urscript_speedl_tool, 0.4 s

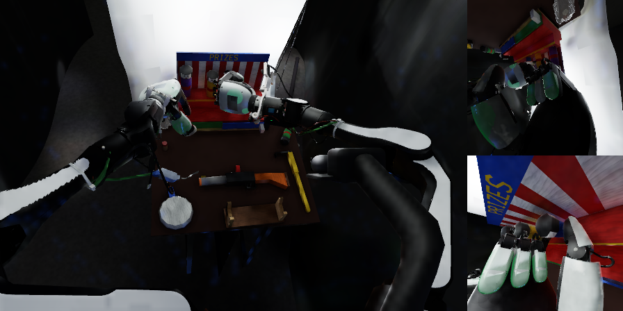R 87 667 694, -7 82 58, 100 4 6, 25, tips 46 97 68, 47 47 72, 21 76 6, 35 73 -11, 48 72 -25. L -32 626 507, 81 55 18, -25 4 97, 43, tips 31 -104 74, 31 -35 77, 20 -73 13, 36 -71 1, 49 -73 -16. Camera 800, 11 83 55, 99 -13 0

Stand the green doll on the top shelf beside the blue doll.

speedl(in_tool([-0.001, 0.001, 0.002, 0.00, 0.00, 0.01]), a=5) # right
rq_move(122) # right
set_thumb([-0.002, 0.018, 0.004]) # right
set_index([0.000, -0.017, 0.005]) # right
set_middle([0.000, 0.000, 0.000]) # right
set_ring([0.000, 0.000, 0.000]) # right
set_little([0.000, 0.000, 0.000]) # right
speedl(in_tool([0.000, 0.000, 0.000, 0.00, 0.00, 0.00]), a=5) # left
rq_move(124) # left
set_thumb([0.000, 0.000, 0.000]) # left
set_index([0.000, 0.000, 0.000]) # left
set_middle([0.000, 0.000, 0.000]) # left
set_ring([0.000, 0.000, 0.000]) # left
set_little([0.000, 0.000, 0.000]) # left
